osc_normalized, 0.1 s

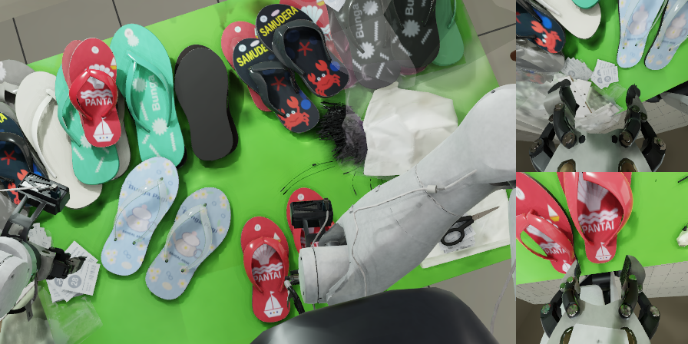R 184 -77 43, 1 0 -100, -18 -98 0, 76. L 337 339 139, 14 -10 -99, -60 -80 0, 88. Camera 217 28 1181, 15 -4 -99, -26 -96 0

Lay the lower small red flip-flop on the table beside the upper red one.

[-0.004, 0.000, -0.046, -0.002, 0.003, 0.000, -0.28, 0.000, 0.000, 0.000, 0.000, 0.000, 0.000, -0.48]
